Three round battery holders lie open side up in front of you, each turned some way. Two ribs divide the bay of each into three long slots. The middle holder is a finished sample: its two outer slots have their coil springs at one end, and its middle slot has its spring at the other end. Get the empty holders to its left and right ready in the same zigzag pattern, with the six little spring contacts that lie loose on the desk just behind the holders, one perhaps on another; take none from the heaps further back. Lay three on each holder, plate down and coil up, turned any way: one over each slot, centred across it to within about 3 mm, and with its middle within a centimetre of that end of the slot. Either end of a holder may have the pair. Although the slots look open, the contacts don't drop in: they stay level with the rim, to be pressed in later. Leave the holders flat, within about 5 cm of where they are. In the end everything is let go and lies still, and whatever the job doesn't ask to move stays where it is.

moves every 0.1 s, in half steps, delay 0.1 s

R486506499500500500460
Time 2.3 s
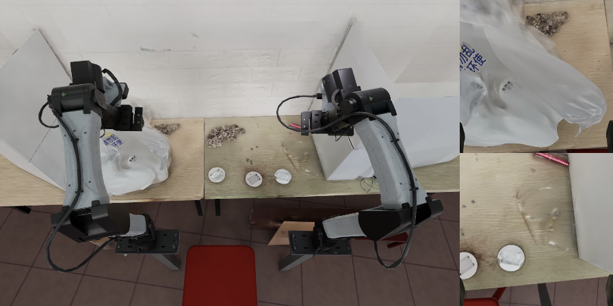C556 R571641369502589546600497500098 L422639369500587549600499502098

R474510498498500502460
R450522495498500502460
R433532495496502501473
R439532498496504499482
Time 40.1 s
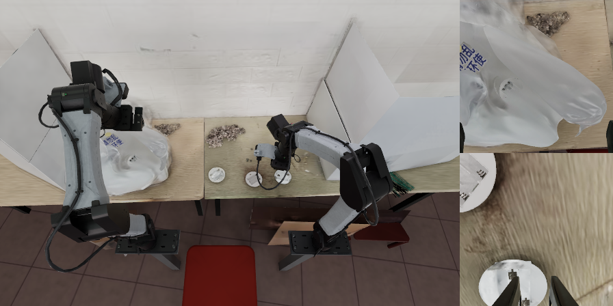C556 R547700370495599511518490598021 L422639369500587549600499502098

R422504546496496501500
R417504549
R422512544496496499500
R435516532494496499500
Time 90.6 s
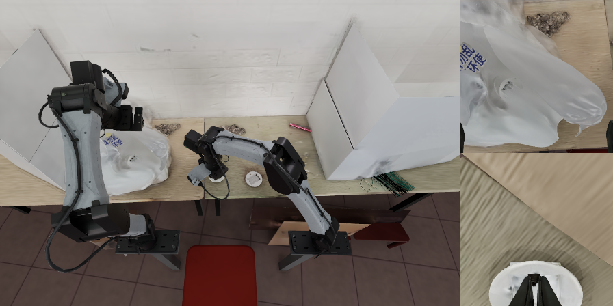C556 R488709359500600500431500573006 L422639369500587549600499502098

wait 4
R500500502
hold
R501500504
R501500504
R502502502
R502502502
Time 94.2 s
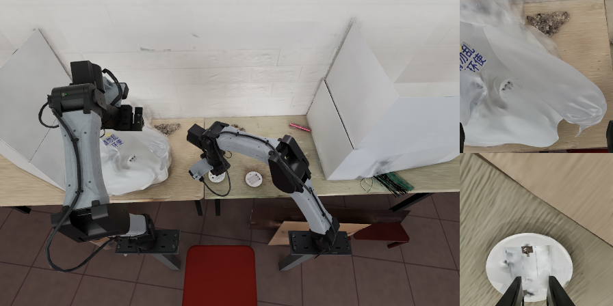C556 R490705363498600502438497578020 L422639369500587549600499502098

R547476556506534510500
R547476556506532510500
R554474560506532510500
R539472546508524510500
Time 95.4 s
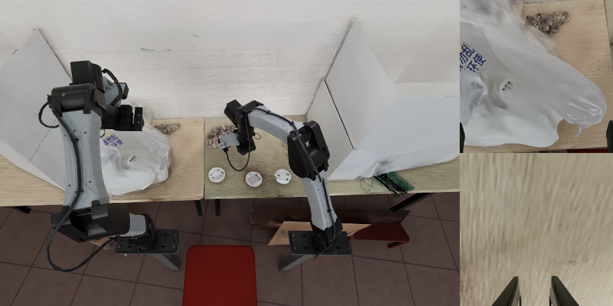C556 R517704388498600503476496597022 L422639369500587549600499502098

R537484552507536506500
R528492539503532505500
R517500524502524502500
R511514515498524502500
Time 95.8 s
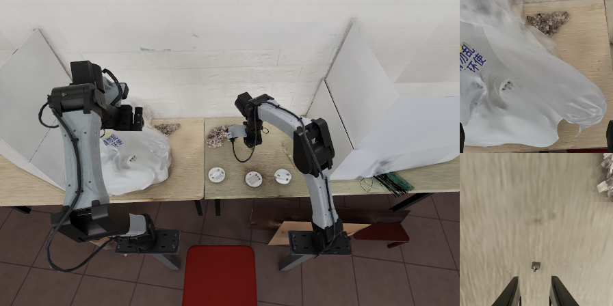C556 R524702395496600506490494599022 L422639369500587549600499502098

R506524508496524499500
R507528506494526499500
R505520505496520499500
R505516507498516500500
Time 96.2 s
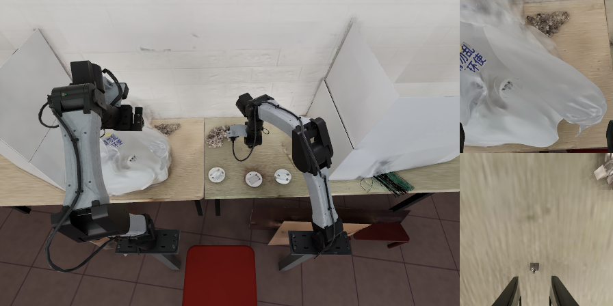C556 R525705396498600504500496600022 L422639369500587549600499502098

R503514505498514500500
R501516504498512500500
R501520504496512499500
R501518504496510499500
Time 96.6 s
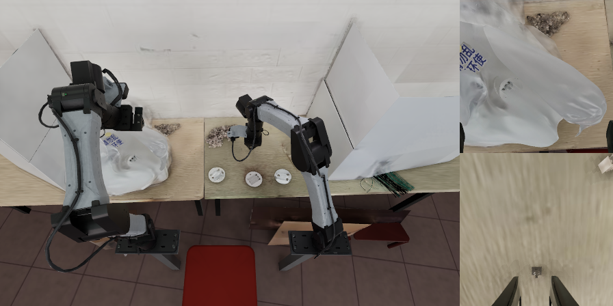C556 R526707396499600502504498600022 L422639369500587549600499502098

R501512504498508500500
R501504504500506500500
R501502504500506500500
R501500504502506500500
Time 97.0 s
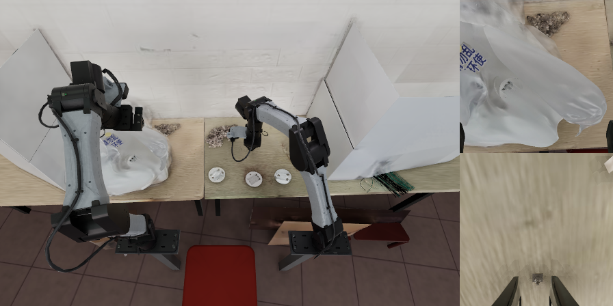C556 R526709396499600501505499600022 L422639369500587549600499502098

R501502504
R501502504
R501502504
R501502504
R501502504
R501502504
R501502504
R502502502
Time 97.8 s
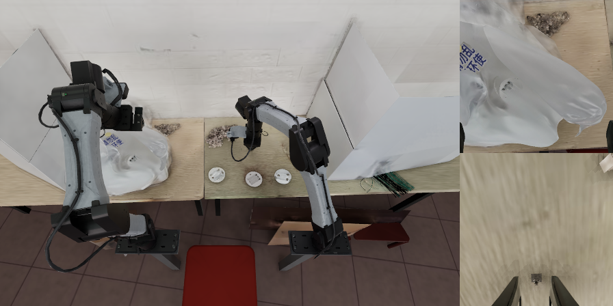C556 R525709396499600502507498600022 L422639369500587549600499502098

hold
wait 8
R502502498
R504504499498498500500
R504506499
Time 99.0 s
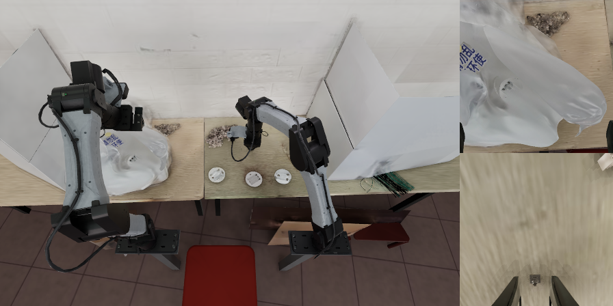C556 R526709396499600502508498600022 L422639369500587549600499502098

R504506501
R502510498496498499500
R503512497
R501514496
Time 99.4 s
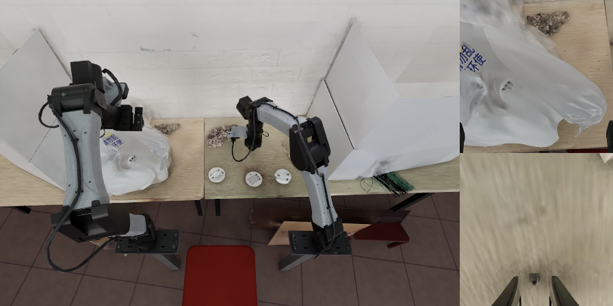C556 R527710396500600502509499600022 L422639369500587549600499502098

R501516496494498499500
R501520494494496499500
R501520494494496499500
R501518496494496499500
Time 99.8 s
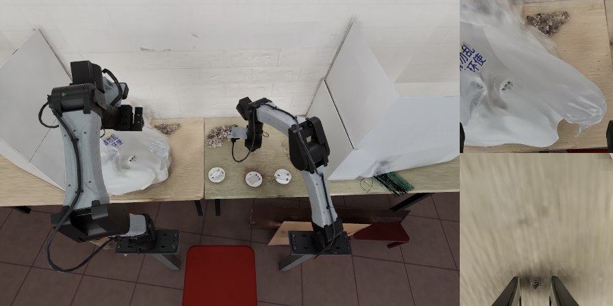C556 R527711396500600500509500600022 L422639369500587549600499502098

R499518496494496499500
R499520494494496499500
R501522494494496499500
R500500500500500500500
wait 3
R500502500500500500495
R500502500500500500495
R500502500500500500494
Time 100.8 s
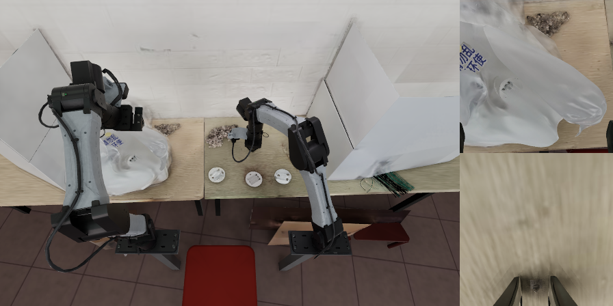C556 R527712396501600500509500600019 L422639369500587549600499502098

R500502500500500500494
R500502500500500500494
R500502500500500500495
R500500500500500500495
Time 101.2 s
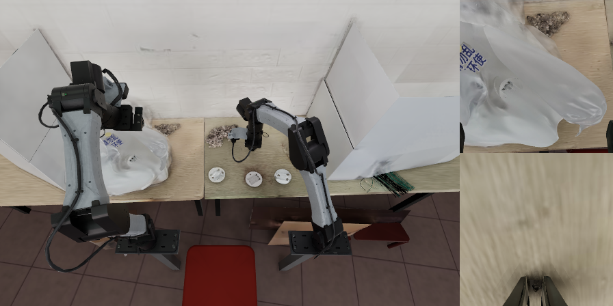C556 R527712396500600500509500600012 L422639369500587549600499502098

R500502500500500500495
R500502500500500500495
R500502500500500500495
R500502500500500500495
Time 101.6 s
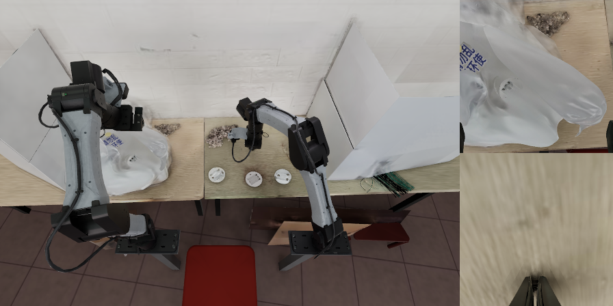C556 R527712396500600500509500600006 L422639369500587549600499502098

R500500500500500500507
R499476504505500503500
R496448509511500507500
R485440501513488507500
R477432495515476507500
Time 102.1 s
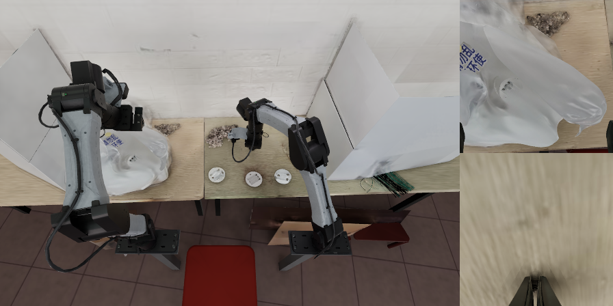C556 R527712396500600500509500600006 L422639369500587549600499502098

R454430475513464507500
R435436460511454507500
R441450462509460504500
R439460453505462503500
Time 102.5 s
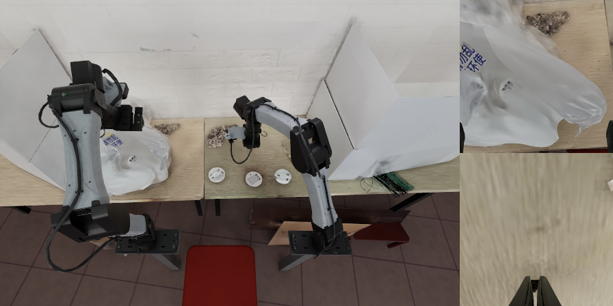C556 R523707394498600504499496600006 L422639369500587549600499502098

R441464452503464503500
R441464452503466503500
R433464444503464503500
R428464438503462503500
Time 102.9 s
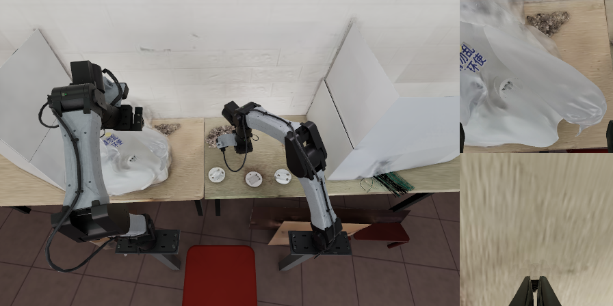C556 R513706386498600504479496598006 L422639369500587549600499502098

R430462441503464505500
R429462443503462505500
R428462447503462505500
R434466456503464505500
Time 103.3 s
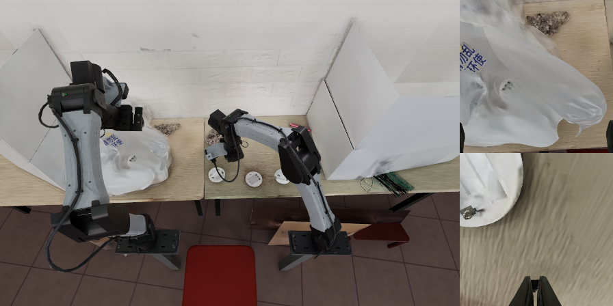C556 R503705377498600503463496593006 L422639369500587549600499502098

R444478458502464502500
R458494462498464498500
R467504466497466495500
R475504474497474497500
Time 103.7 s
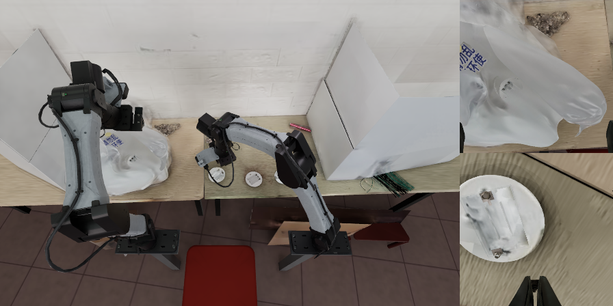C556 R495702372495600505450494586006 L422639369500587549600499502098

R484506480497474495500
R489506487497474497500
R491510488497474495500
R491506488497478497500
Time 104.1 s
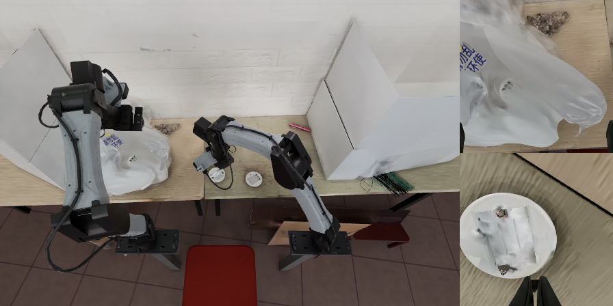C556 R493705369498600503440496580006 L422639369500587549600499502098

R491506488497482497500
R490506490497484497500
R492508490497486497500
R492510488495488497500
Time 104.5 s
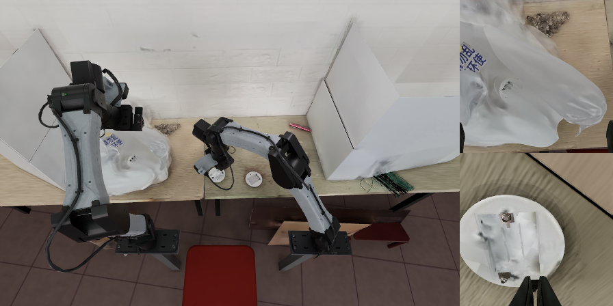C556 R493707369499600501435498576006 L422639369500587549600499502098

R492504488497490497500
R492498490496490499500
R492494490498492500500
R492494490498492500500
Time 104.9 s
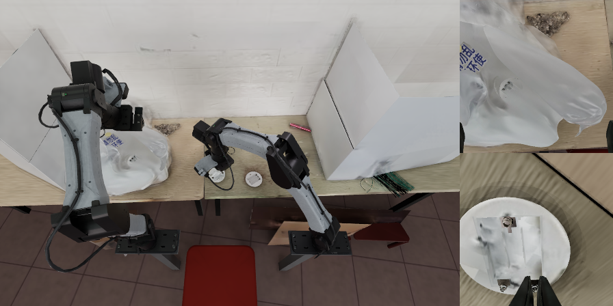C556 R493709369500600501434500575006 L422639369500587549600499502098

R492494490498492500500
R492494490498494500500
R492494490498494500500
R492494490498494500500
R492494490498494500500
R490494490498494500500
R492494490498494500500
R492494490498494500500
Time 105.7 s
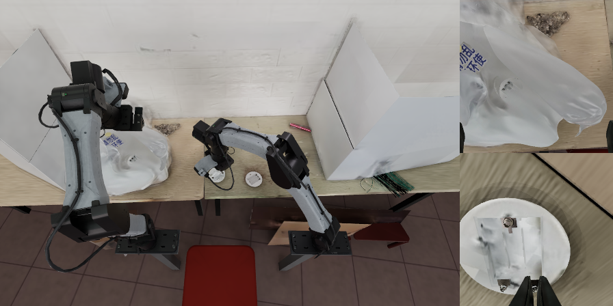C556 R493709368500600501433500575006 L422639369500587549600499502098

R495496493
R495496493
R495496493
R495496493
R495496495
R495496495
R495496493
R495496493
R495496493
R495496493
R495496493
R495496495
R495498495
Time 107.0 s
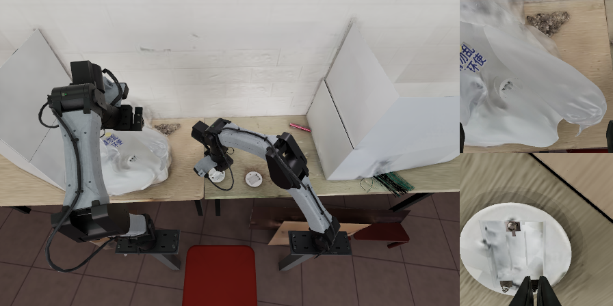C556 R492708368501600500432500573006 L422639369500587549600499502098

hold
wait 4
R497500497
R497500497
R495498495
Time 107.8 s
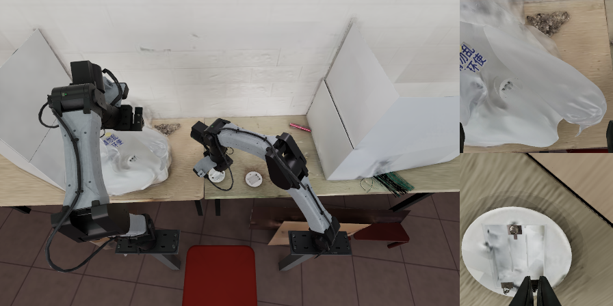C556 R492708367501600500431501573006 L422639369500587549600499502098

R497500497
R498500498
R500498500500500500514
R500500500500500500510
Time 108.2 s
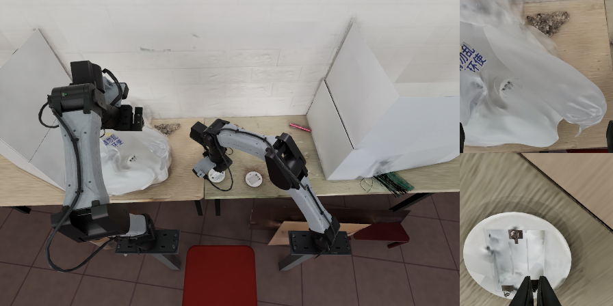C556 R492708367501600500431501572006 L422639369500587549600499502098

R500500500500500500505
hold
hold
hold
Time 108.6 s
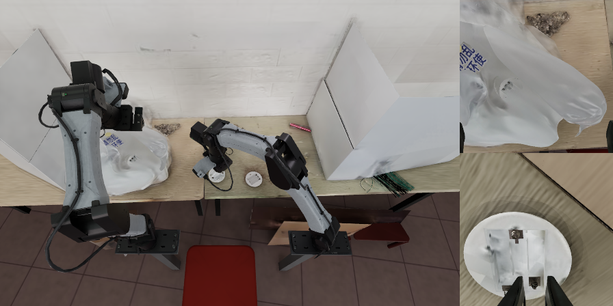C556 R492708367501600500431501572017 L422639369500587549600499502098

hold
R498484502501500504500
R495468503505500507500
R500466502505500507500
R502466500505500507500
R509466496505500507500
R518466492506502508500
R513464495506502510500
R511464498506502510500
R505468503508502510500
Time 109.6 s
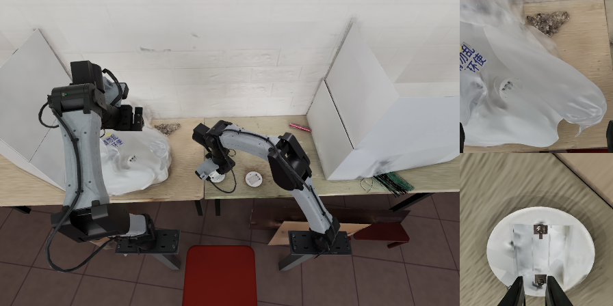C556 R494708365502600499431502572017 L422639369500587549600499502098

R510474500506502510500
R508478500505502507500
R505480503505502507500
R503486505503502505500
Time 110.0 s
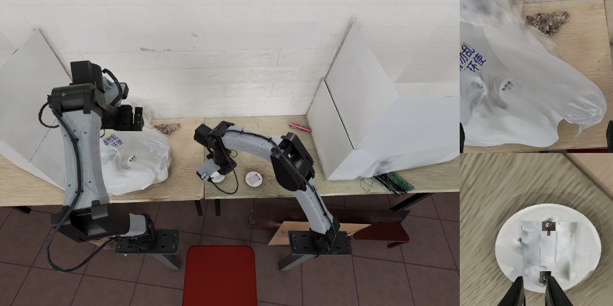C556 R495708364501600500431501572017 L422639369500587549600499502098

R505488505
R505488505
R503488503
R503488503
R503488505
R505488505
R503488503
R503488503
R505488503
R505488505
R505486505
R503486503
R503486503
R503486503
R505486505
R505486505
R503488503
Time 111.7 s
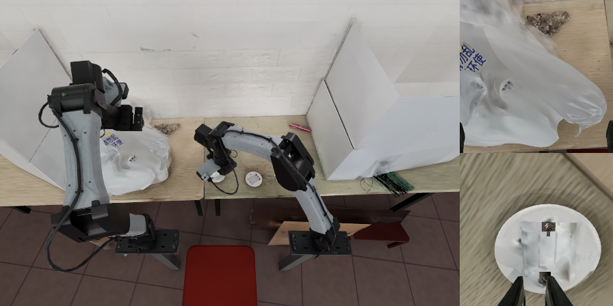C556 R495708364500600500431500572017 L422639369500587549600499502098

R503488503
R503488503
R503488503
R503488503
R503488503
R502488500
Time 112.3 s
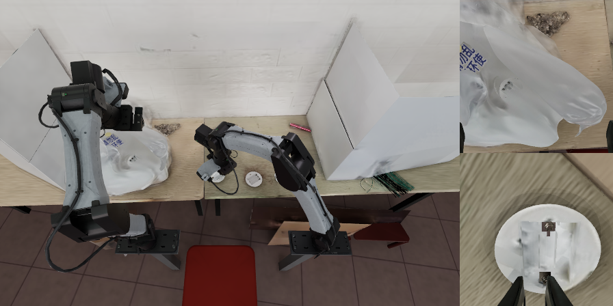C556 R496708364500600500431500572017 L422639369500587549600499502098

R502488502
R499488504
R499490504
R499490504
R495468505505500507500
R492446508508500512500
R492444508508500512500
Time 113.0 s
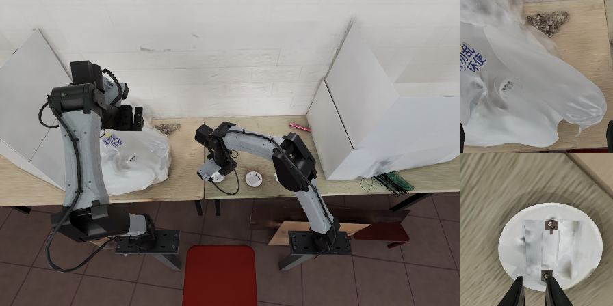C556 R496707364499600501431499572017 L422639369500587549600499502098

R494452507508500510500
R499472506505502505500
R499486504
R499492506
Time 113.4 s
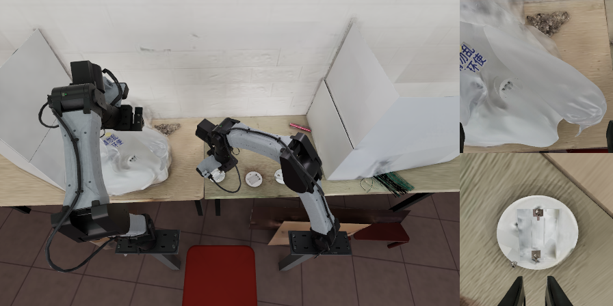C556 R495701364494600504431493572017 L422639369500587549600499502098

R498494508
R496494509
R493494513
R493500515
R492506517500502498500
R497520514497502495500
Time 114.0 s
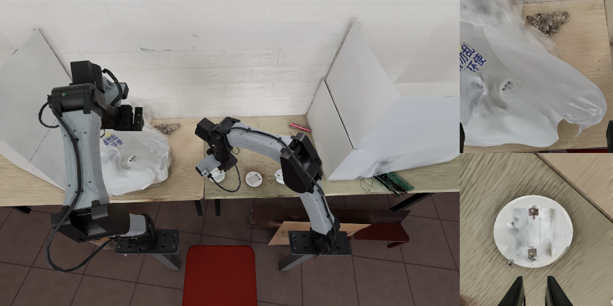C556 R494699365493600505431492572017 L422639369500587549600499502098

R497528512495502493500
R500538508494500490500
R503540505492500490500
R503536503494500490500
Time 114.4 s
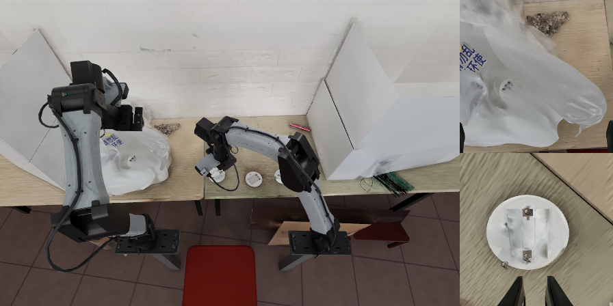C556 R494701366495600504431494572016 L422639369500587549600499502098

R503532503494500492500
R503528505495502493500
R503524505495502493500
R501522506497502495500
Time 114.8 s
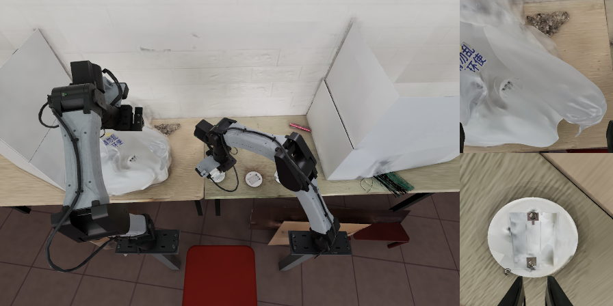C556 R494704365497600502431496572016 L422639369500587549600499502098

R501518506
R501518506
R501518506
R501518506
R501518506
R501518506
R501516504
R499510504
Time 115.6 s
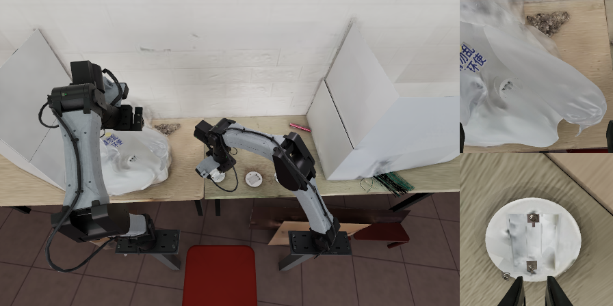C556 R494705366498600501431497572016 L422639369500587549600499502098

hold
hold
hold
hold
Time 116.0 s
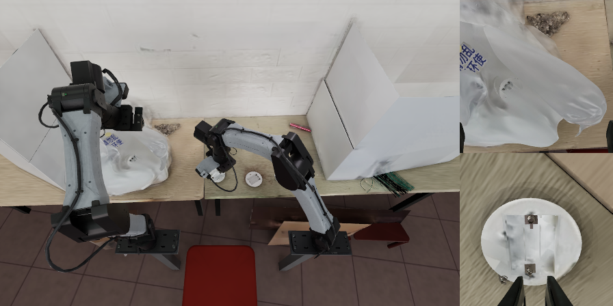C556 R494706366498600501431498572016 L422639369500587549600499502098

hold
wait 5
R498500498
R495502493
R494504490498500498500
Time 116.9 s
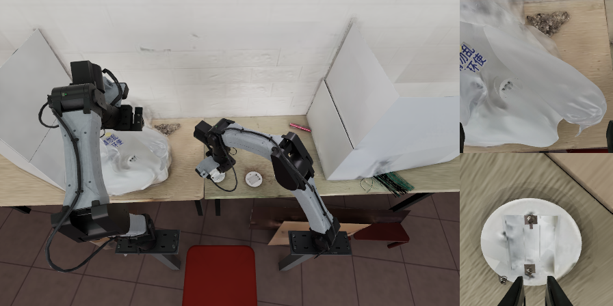C556 R494706366499600501431499573016 L422639369500587549600499502098

R492506490
R492508488
R491508484
R493508484
R495510487498500498500
